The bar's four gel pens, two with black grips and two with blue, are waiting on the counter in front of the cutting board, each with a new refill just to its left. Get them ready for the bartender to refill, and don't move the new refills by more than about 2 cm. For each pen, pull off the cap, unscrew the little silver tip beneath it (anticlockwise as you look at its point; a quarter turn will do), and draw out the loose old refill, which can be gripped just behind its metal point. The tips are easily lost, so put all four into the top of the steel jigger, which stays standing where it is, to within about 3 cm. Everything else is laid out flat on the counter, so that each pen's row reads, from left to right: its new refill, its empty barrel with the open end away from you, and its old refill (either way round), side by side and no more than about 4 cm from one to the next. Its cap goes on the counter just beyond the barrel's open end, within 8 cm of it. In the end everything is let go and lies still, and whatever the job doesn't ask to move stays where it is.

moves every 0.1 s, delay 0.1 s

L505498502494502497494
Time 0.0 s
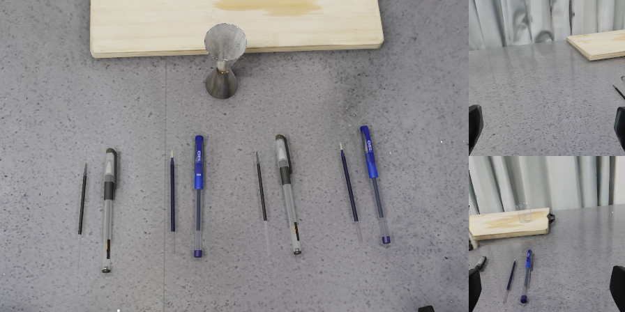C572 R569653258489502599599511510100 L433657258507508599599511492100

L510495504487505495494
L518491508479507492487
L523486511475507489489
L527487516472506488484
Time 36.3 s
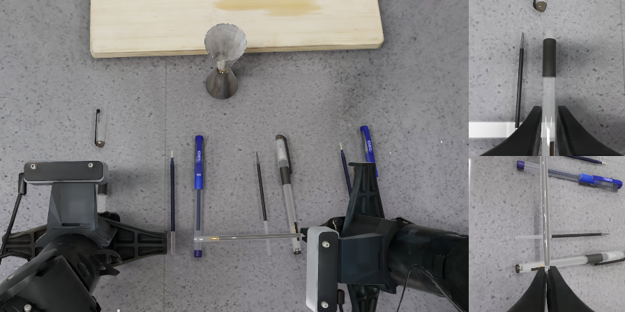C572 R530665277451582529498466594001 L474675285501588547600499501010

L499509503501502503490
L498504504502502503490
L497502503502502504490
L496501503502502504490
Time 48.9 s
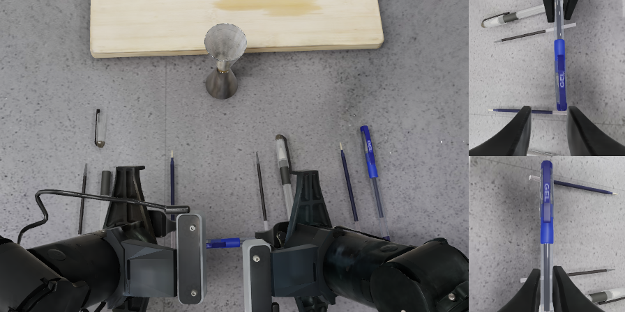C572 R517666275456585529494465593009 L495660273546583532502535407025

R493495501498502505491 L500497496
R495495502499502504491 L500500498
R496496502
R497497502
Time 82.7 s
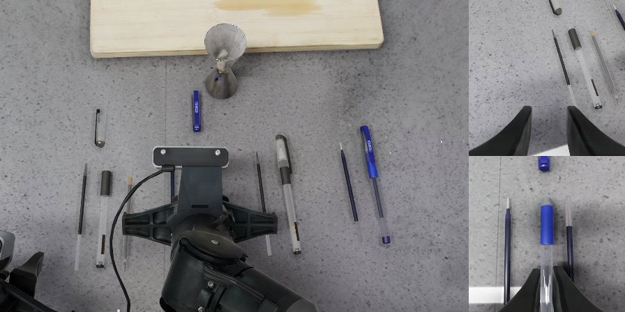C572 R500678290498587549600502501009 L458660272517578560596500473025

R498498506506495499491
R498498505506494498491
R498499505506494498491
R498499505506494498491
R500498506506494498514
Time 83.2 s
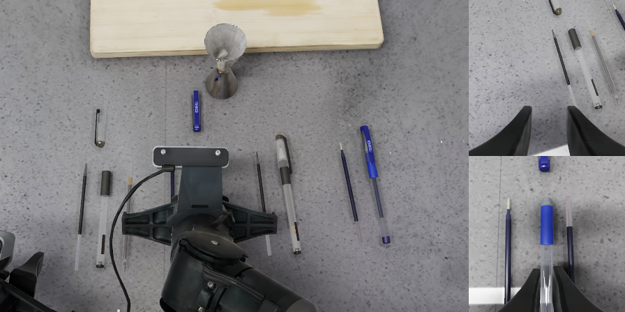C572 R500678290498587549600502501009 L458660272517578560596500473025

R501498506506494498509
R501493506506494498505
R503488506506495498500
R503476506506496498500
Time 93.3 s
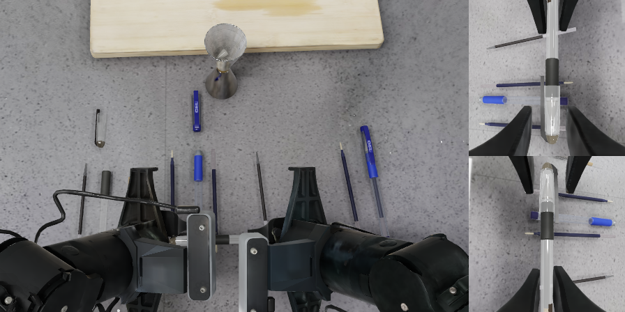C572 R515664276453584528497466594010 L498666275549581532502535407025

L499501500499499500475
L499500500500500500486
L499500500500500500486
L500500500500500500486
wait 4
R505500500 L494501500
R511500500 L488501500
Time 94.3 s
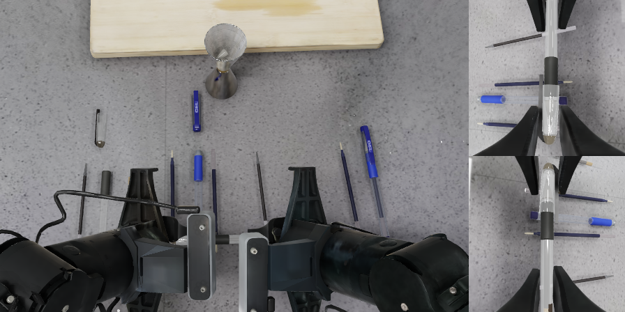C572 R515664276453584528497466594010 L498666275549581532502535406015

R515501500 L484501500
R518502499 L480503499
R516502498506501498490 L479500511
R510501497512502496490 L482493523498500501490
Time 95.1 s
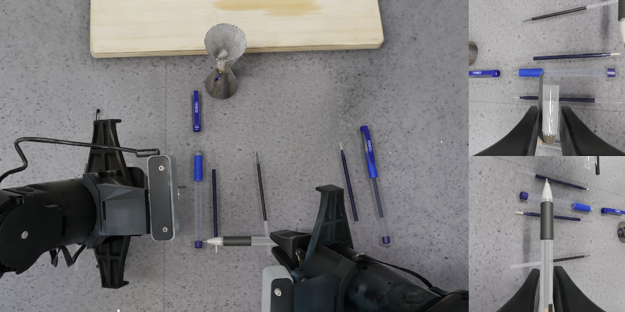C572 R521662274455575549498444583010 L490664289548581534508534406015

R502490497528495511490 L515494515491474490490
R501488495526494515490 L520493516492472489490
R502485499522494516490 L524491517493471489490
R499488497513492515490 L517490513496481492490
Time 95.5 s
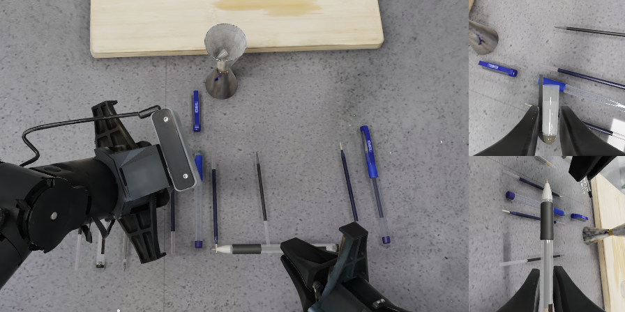C572 R524661272448553567504423564010 L495665294545581538537522410015

R498488492509488518490 L518489513497481492490
R497489486502484521490 L520488515497478491490
R498488484497482522490 L525487518496473489490
R496490483490481518490 L525486519496472489490
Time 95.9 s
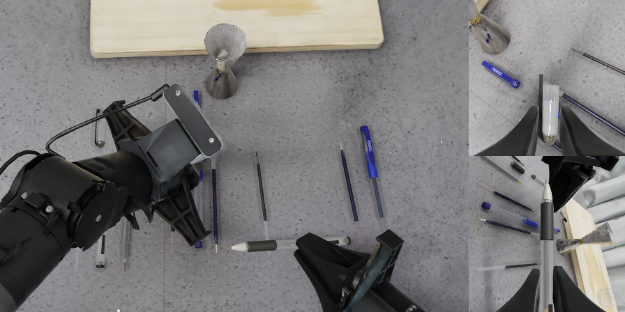C572 R526656272434534567515418555010 L501665299541581542560511421015

R496494483487481514490 L525485519496472489490
R496500489488487508490 L524484519496472489490
R498502496491494506490 L523484518496472489490
R499504501494499504490 L522484517496472489490
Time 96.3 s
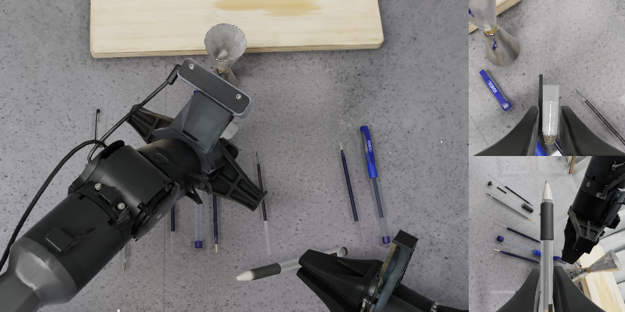C572 R526652267419529551513424564010 L510665305534581548584497445015

R500504504495501504490 L521482517496471489490
R500504505495501504490 L520480517496471490490
R500504505495501503490 L520479517496471490490
R501502504496501503490 L515482515496472490490
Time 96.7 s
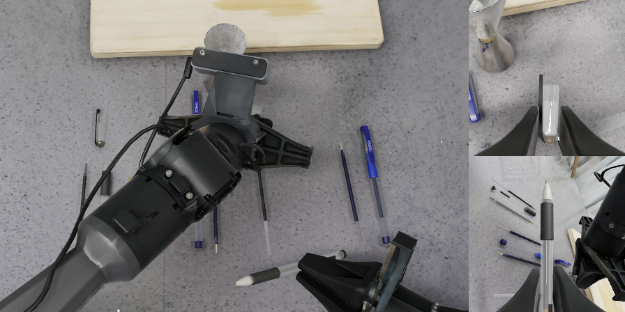C572 R525652267418529550513426566010 L519666312525583550597481482015

R501501503498501503490 L511485512497472490490
R500499502 L508495511499479493490
L509502511502487496490
L505507509504494499490
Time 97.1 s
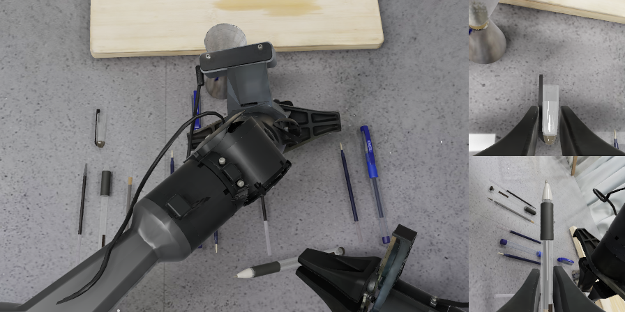C572 R526653268418529550516428568010 L523671314520585549596473508015

L501508507506498500490
L499502506507500500490
L498499505507501500490
L497496503506502501490
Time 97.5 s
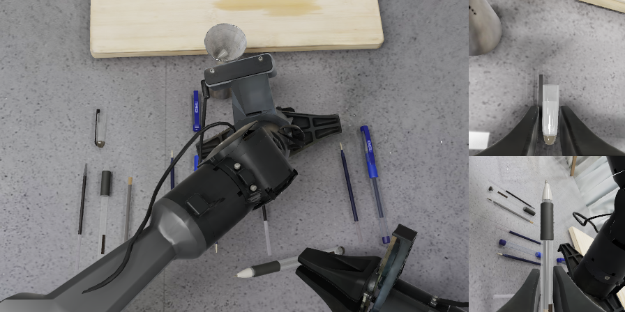C572 R525653268418528550516427567010 L525678316519584550595471512015

L495495501505501503490
L494495500504501504490
L493495500503501504490
L493495500503501504490
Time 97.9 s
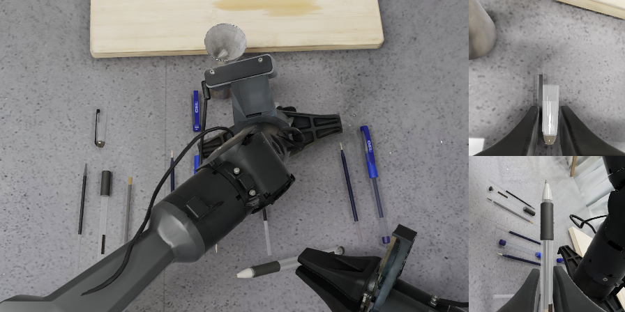C572 R525653268418528550516427567010 L525678317521583552595469511015

L493495500503501504490
L493495500502501504490
L494495500502501504490
L498495500503501504514
R500501500 L503494501503501504511
L503490501503501504507
L498487500502500505500
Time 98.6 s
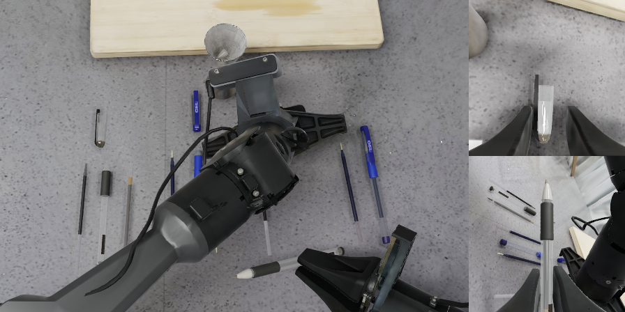C572 R525653268418529550515428567010 L527677317522582553594469510025

L496475500502500504500
L495463499502501504500
L495457499503501503500
L495451501505501502500
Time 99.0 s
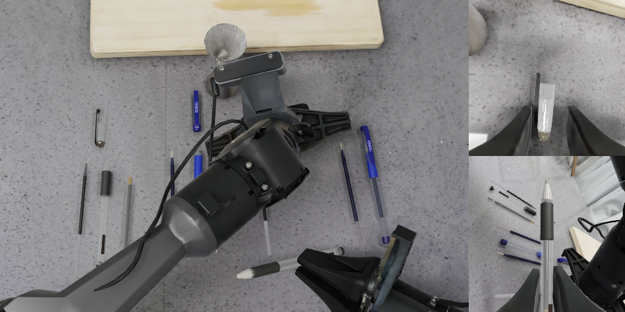C572 R525653268418529550515428567010 L527677316519585550595472513025

L492444498506502501500
L488440493506502502500
L485447488503512503500
L485452486501521503500
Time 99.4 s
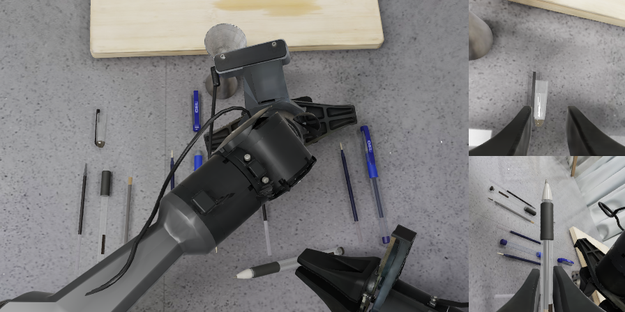C572 R525653268418529550515428567010 L526669315518586548596474511025

L482459482500528503500
L476467477499530503500
L473470473500531501500
L474470470501532499500
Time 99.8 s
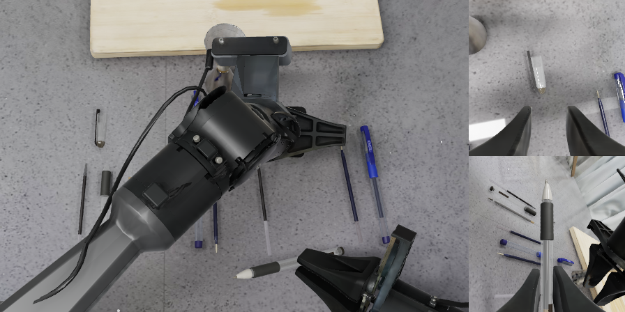C572 R525653268418529550515428567010 L523662307530589535595474484025

L477469468503532495500
L478470467505532492500
L479471466507531490500
L480471466508530488500
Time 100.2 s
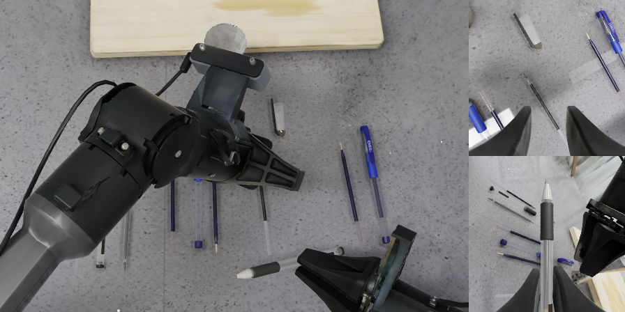C572 R525653268418529550515428567010 L516658296544587520583469453025

L480471464510528485500
L480471463511527483500
L481472462514525481500
L481473462516523480500
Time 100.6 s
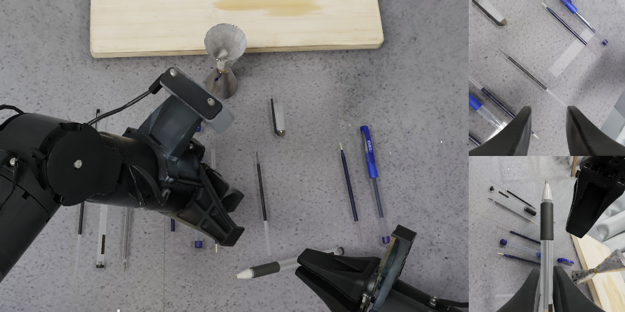C572 R525653268418529550515428567010 L508652285562578510559463429025

R494500502 L481474463519519480500
R488500503 L482475464522517480500
R483500505 L483476466524513481500
R483499508 L484478468526511481500
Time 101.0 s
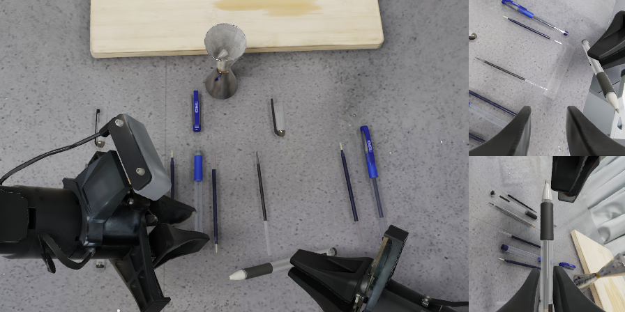C572 R523653267417528549516428568010 L500646274577562512537472411025

R489498508 L489481473525508484500
R495496507 L493484477524506486500
R499496504 L508491485516504490500
R499495503 L520499490508503493500
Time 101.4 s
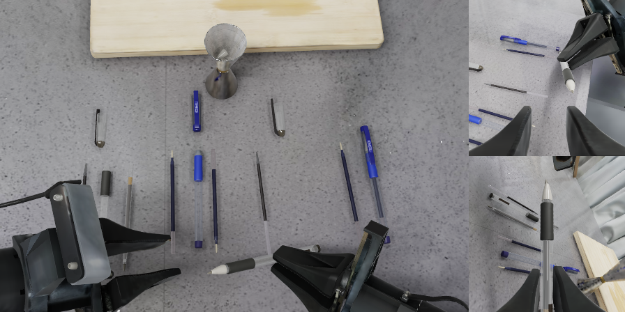C572 R520654269418529549516429569010 L495643267585547525529497404025

R499495502 L520499492501504495500
R499495502 L515497491498504495500
R499496502 L510497490496505496500
R499498500 L509497489496505496500
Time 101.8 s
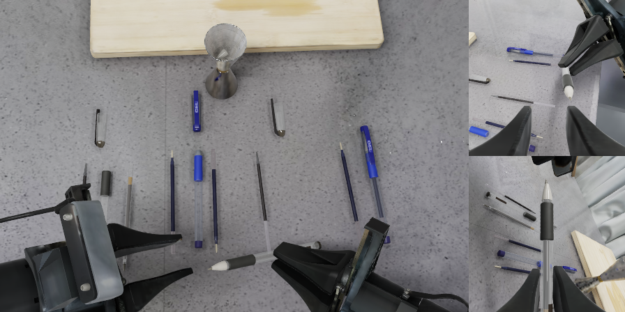C572 R520653270418529550516428568010 L498643267585543530531504405025

L509497489495506496500
L509497489495506496500
L507497489496505496500
L505496491498504497500
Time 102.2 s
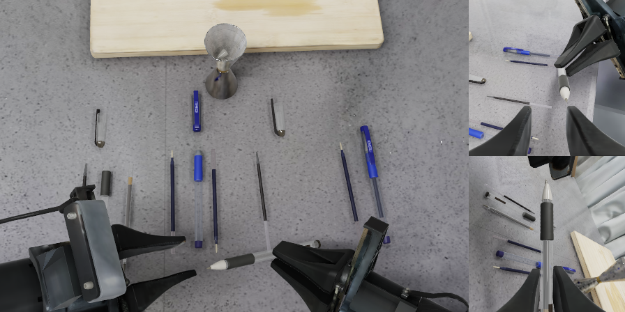C572 R519653270418529550516428568010 L499644267586543527529501404025

L504496494499503498500
L502498496
L501499498
hold
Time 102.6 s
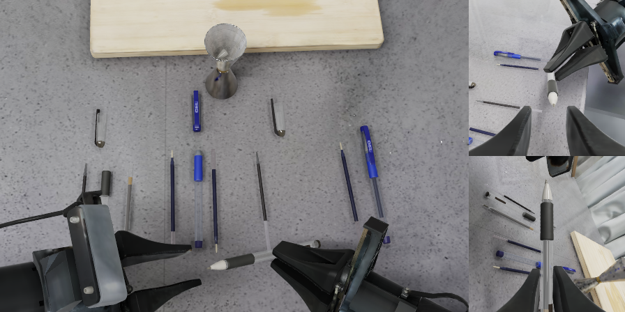C572 R519653270418529550516428567010 L500643265588542524527499404025

hold
hold
L506503501
L511506501
L514508502
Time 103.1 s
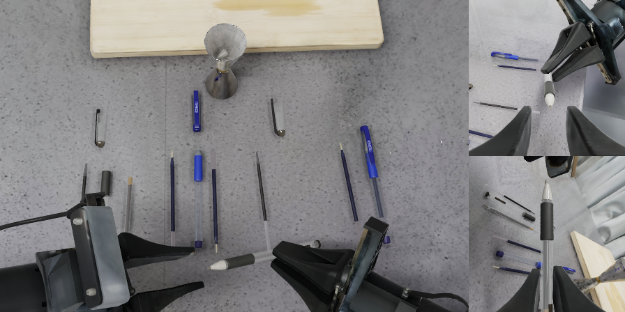C572 R519653270418529550516428567010 L501643264588541522525498403025

L513508504
L511507506
L509506506
L505504505
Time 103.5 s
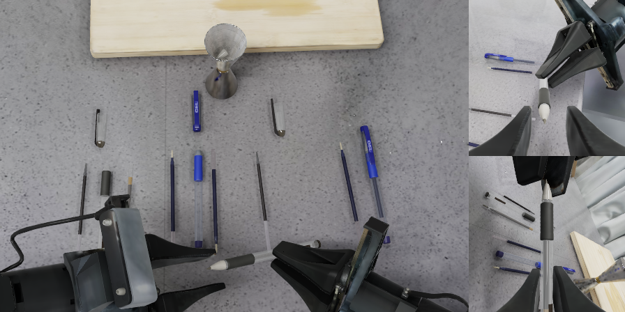C572 R519653270418529550516428567010 L506646264588541522525498403025

L502500504
L500498503
L500498502
L500498502
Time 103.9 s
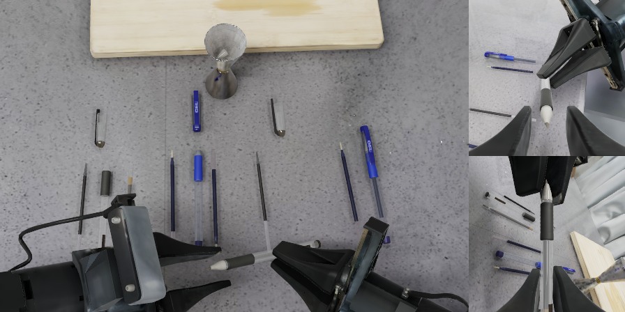C572 R519653270418529550516428567010 L507647265588542523526497403025

L500498502
L500498502501500500475
L500498501501500500475
L500499500500500500490
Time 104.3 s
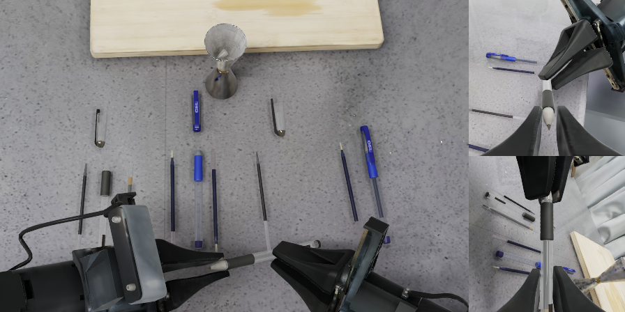C572 R519653270418529550516428567010 L507647265588541523526498404009

L499499500500500500493
L500499500500501500493
L500499500500501500493
hold
hold
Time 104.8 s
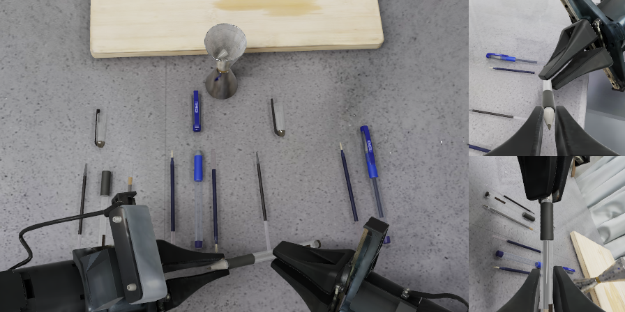C572 R519653270418529550516428567010 L507647265588542523526499403008

hold
hold
hold
hold
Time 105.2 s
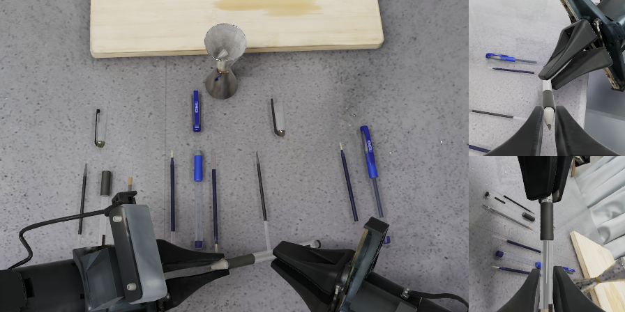C572 R519653270418529550516428567010 L507647265588542523526499403008

hold
L499500500484492496493
L499500500468485493493
L499500500452477489493
L499500500444473487493
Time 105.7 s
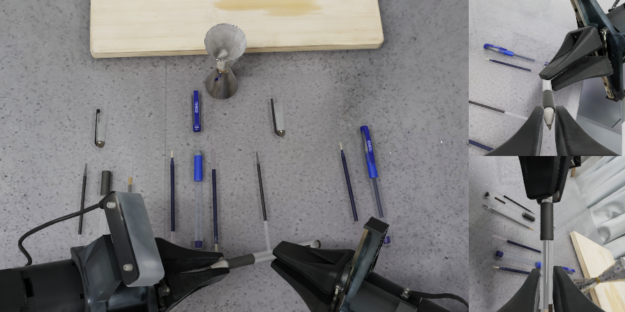C572 R519653270418529550516428567010 L507646266588542523534477409008

L499500501440471486493
L499500501439471486493
L499500501438471486493
L499500501438470486493
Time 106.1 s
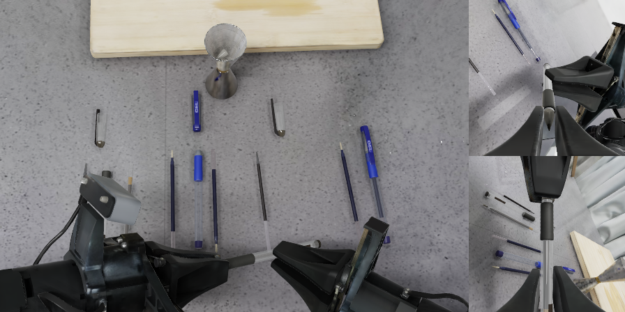C572 R519653270418529550516428567010 L507646267587543522548423459008

L499501501442472487493
L499501501446474488493
L499501500462481492493
L500501500475488495493
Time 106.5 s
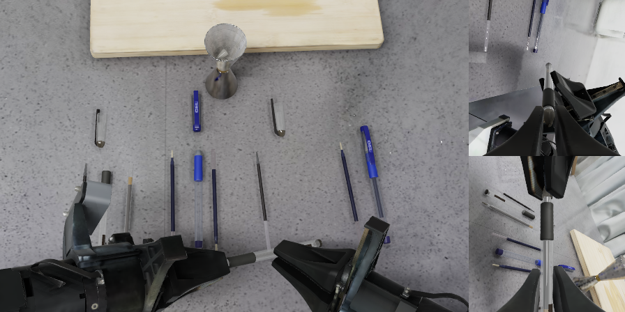C572 R520654270419529551516428567010 L506646269587544522537412529008

L494499499489494498493
L488496498496497500493
L484494497
L482494497
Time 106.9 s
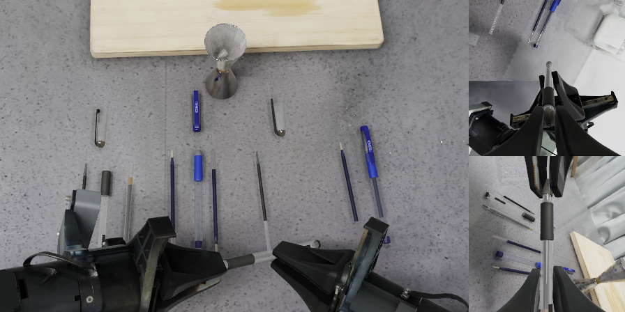C572 R519653270418528550516428567010 L505645268587544521531416545008

L487497506506500505493
L492501515511502510493
L496501526517505515493
L497502534521505519493
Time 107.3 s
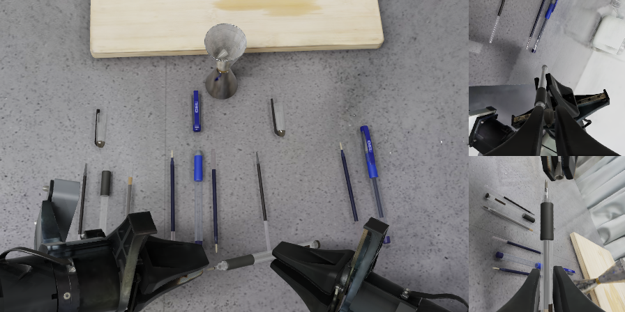C572 R519653269418528550516428567010 L501642271586546523536415538008

L496503538523506521493
L496502540524505522493
L496501541525505521493
L497499541526505521493
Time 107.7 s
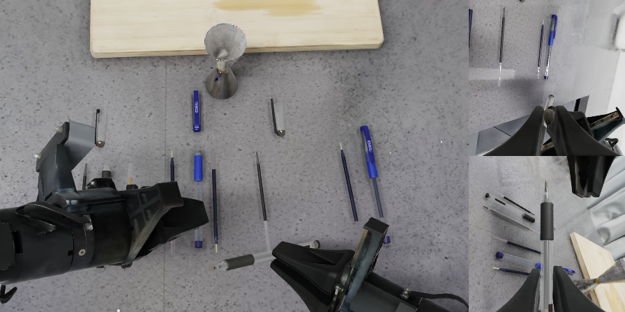C572 R519653269418528550516428567010 L501641281577558527557419514008

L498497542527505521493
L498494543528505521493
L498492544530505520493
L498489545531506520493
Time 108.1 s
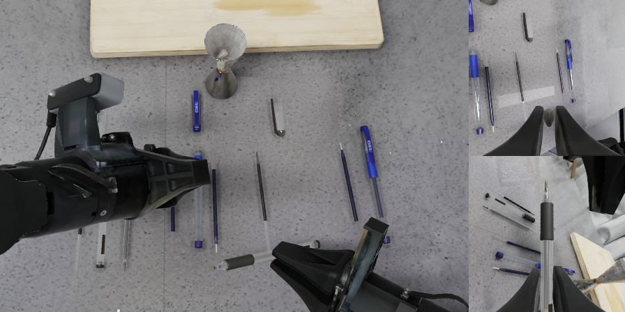C572 R519653269418528550516428567010 L501642291565568533574434491008

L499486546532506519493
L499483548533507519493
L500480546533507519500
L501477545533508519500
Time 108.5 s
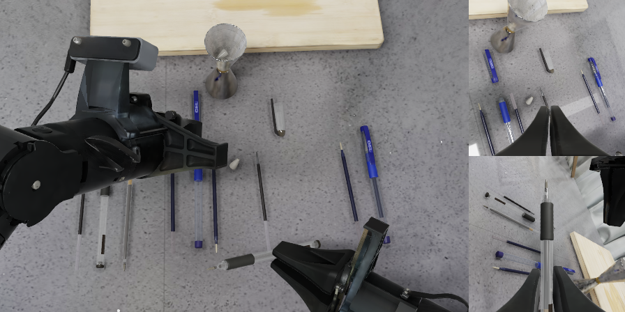C572 R519653270418529550516428567010 L501642301553574542585457469000

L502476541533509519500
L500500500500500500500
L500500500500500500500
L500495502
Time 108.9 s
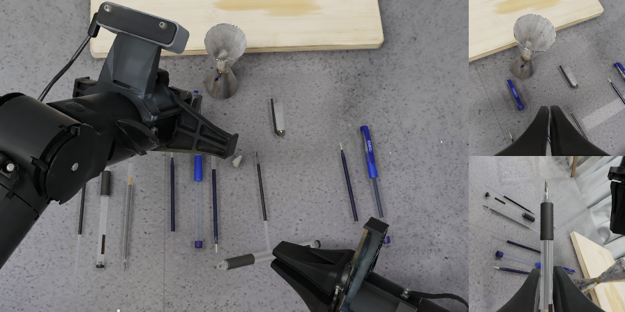C572 R519653270418529550516428567010 L501644306545577545587474459000

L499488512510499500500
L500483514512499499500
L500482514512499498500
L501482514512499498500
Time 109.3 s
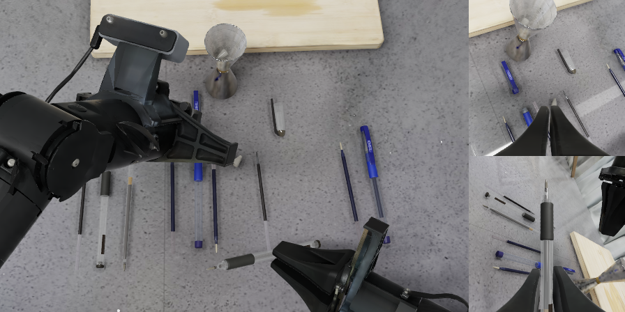C572 R519653270418529550516428567010 L501647304544580541587472460000

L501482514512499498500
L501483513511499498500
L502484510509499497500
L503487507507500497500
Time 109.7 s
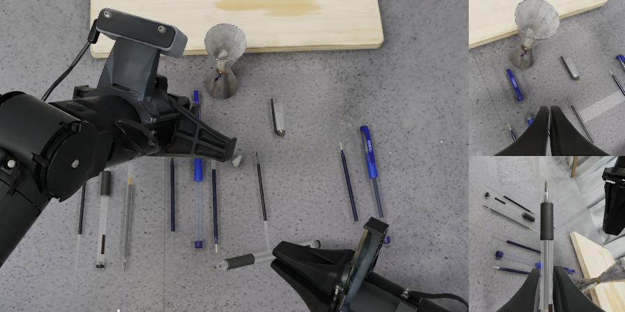C572 R519653270418529550516428567010 L500645306543578545588475459000

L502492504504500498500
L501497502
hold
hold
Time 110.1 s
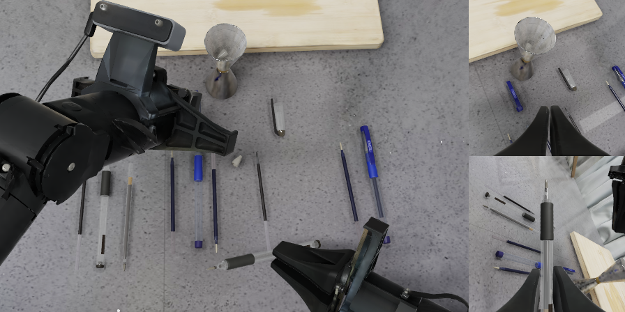C572 R519653270418529550516428567010 L501643308545575549587475459000

hold
L506513497499503506514
L512526494497506512508
L519544490494509520509
L523558487491511525505
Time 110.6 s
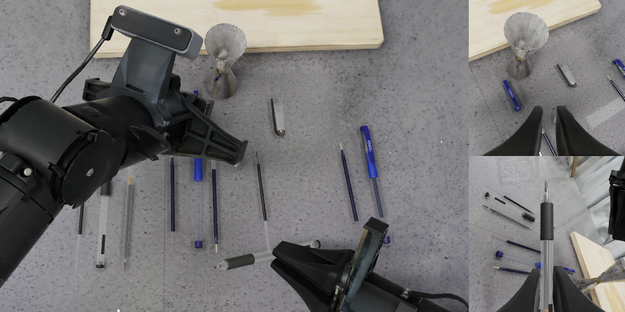C572 R519653270418529550516428567010 L504646307542578547587481454009

L522559487491510526509
L518554488491509525506
L512543495494505517500
L506535501496501509500
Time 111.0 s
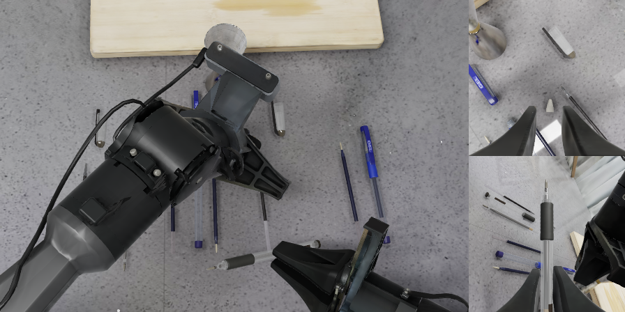C572 R519653270418529550516428567010 L513665303526590535582498443018

L500521503498499504500
L497509503499498502500
L495502501
L494501500499498502500
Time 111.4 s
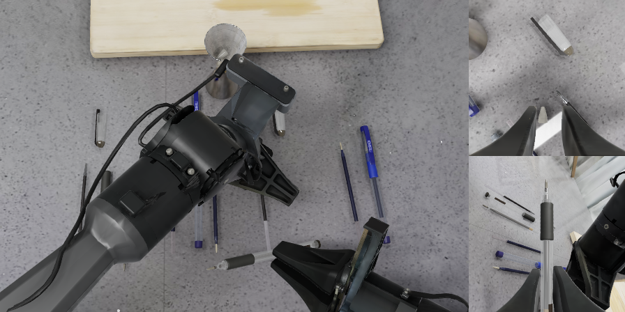C572 R519653270418529550516428567010 L515672303524592533581500442018

L494501500499498502500
L494501500499498503500
L494501500
L495501499
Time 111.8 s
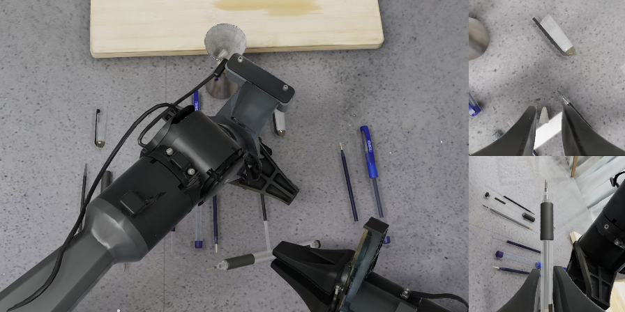C572 R519653270418529550516428567010 L515672303522592533582501443018

L497501499
L498501499
hold
hold
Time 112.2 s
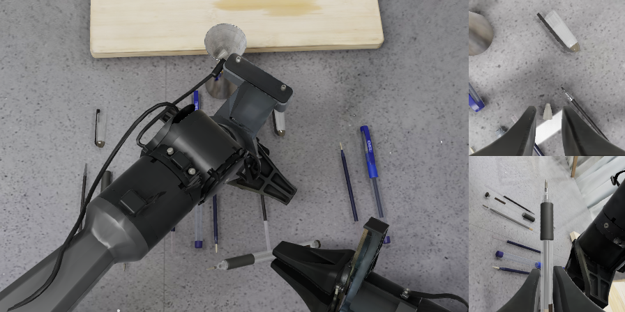C572 R519653270418529550516428567010 L514672303521592532582501443018

hold
L500507500
L500514501
L500517501
L501519500
L500517500
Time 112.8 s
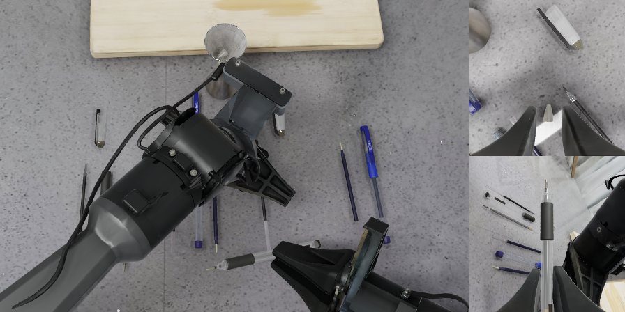C572 R519653270418529550516428567010 L514676303520593532582501443018

L501516500
L501511500
L501507500
L501504500
